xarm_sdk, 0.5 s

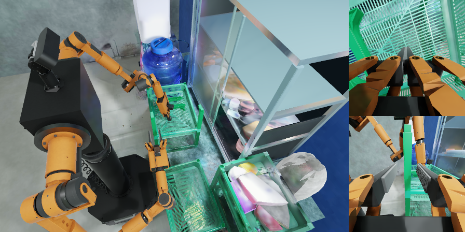R 317 -55 341, 9 100 0, 100 -9 0, 41. L 432 101 219, 20 -8 -98, -41 -91 -1, 0. Camera 271 -599 1195, 16 58 -80, 96 -27 0
right.set_servo_cartesian([316.6, -55.1, 341.2, -103.4, -89.9, 8.4])
right.set_gripper_position(483)
left.set_servo_cartesian([431.7, 101.0, 218.9, -179.3, -12.4, -24.5])
left.set_gripper_position(0)

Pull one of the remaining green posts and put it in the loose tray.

right.set_servo_cartesian([319.9, -26.7, 343.4, -95.0, -89.8, 0.1])
right.set_gripper_position(0)
left.set_servo_cartesian([427.6, 99.6, 205.9, -179.4, -12.8, -25.5])
left.set_gripper_position(4)
